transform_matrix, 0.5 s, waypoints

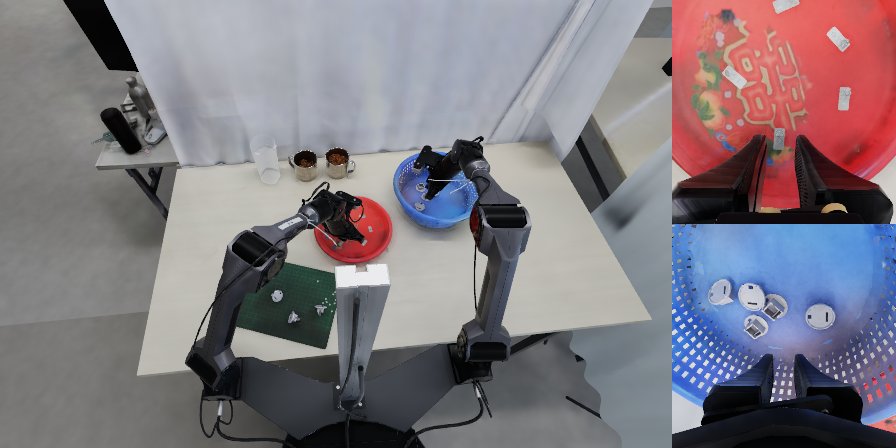R 503 -301 117, 31 11 -94, -81 56 -20, 18. L 375 -16 54, 18 -16 -97, -60 -80 2, 24. Camera -161 35 972, 53 -3 -85, -6 -100 0
right matrix: -0.506 -0.806 0.308 0.503 -0.821 0.559 0.114 -0.301 -0.263 -0.195 -0.945 0.117; gripper: 0.018
left matrix: 0.778 -0.603 0.179 0.375 -0.582 -0.798 -0.158 -0.016 0.238 0.019 -0.971 0.054; gripper: 0.024

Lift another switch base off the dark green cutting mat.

right matrix: -0.419 -0.537 0.732 0.487 -0.679 0.721 0.139 -0.196 -0.602 -0.439 -0.667 0.188; gripper: 0.019
left matrix: 0.973 -0.091 0.212 0.304 -0.090 -0.996 -0.017 0.061 0.212 -0.002 -0.977 0.072; gripper: 0.050
